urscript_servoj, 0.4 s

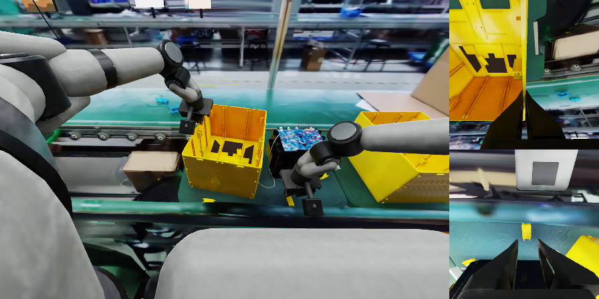R joints -68 59 -90 -112 -51 -34 -49, 346 -157 35, 1 1 -100, -5 100 0, 35. L joints -72 38 -64 -77 -67 -59 -34, 571 148 157, 29 -7 -95, 21 98 0, 3. Torso joints 536. Base. Camera 61 61 537, 70 0 -72, 0 -100 0
servoj([-1.1886, 1.0325, -1.5689, -1.9567, -0.8816, -0.5958, -0.8580]) # right
rq_move(157) # right
servoj([-1.2589, 0.6548, -1.1147, -1.3482, -1.1698, -1.0244, -0.5878]) # left
rq_move(246) # left
set_torso([0.536])
set_base([0.000, 0.000, 0.0000])

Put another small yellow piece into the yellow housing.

servoj([-1.1686, 1.0219, -1.5727, -1.9425, -0.8939, -0.5907, -0.8573]) # right
rq_move(154) # right
rq_move(255) # left
set_base([0.000, 0.000, 0.0001])
